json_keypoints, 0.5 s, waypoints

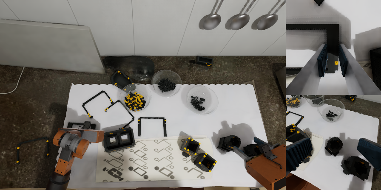R 433 -263 153, 62 25 -74, 38 -93 1, 85. L 504 382 15, 21 -2 -98, -8 -100 0, 19. Camera 376 146 798, 38 -1 -92, 0 -100 1
{"right": {"points": [358.0, -292.6, 241.8, 412.8, -213.9, 152.5, 452.6, -311.2, 153.1]}, "left": {"points": [479.3, 384.7, 132.2, 502.5, 362.6, 14.9, 505.9, 401.8, 14.8]}}

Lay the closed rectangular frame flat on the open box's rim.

{"right": {"points": [357.9, -292.6, 241.8, 412.6, -213.6, 152.5, 452.7, -311.5, 153.2]}, "left": {"points": [477.5, 385.4, 150.2, 501.6, 373.0, 32.9, 503.3, 392.9, 32.9]}}
